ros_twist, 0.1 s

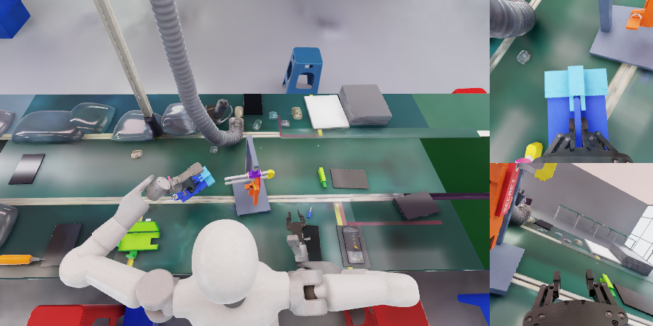R 341 -276 136, 99 4 12, -2 -89 45, 36. L 499 177 175, 52 -42 -74, -80 -55 -25, 8. Camera -97 -16 1244, 55 -3 -84, -4 -100 2

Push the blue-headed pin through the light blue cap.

right_twist: {linear: {x: 0.017, y: -0.119, z: -0.121}, angular: {x: 0.77, y: 0.67, z: -0.72}}
right_gripper: {position: 0.036}
left_twist: {linear: {x: 0.000, y: 0.000, z: 0.000}, angular: {x: 0.00, y: 0.00, z: 0.00}}
left_gripper: {position: 0.000}
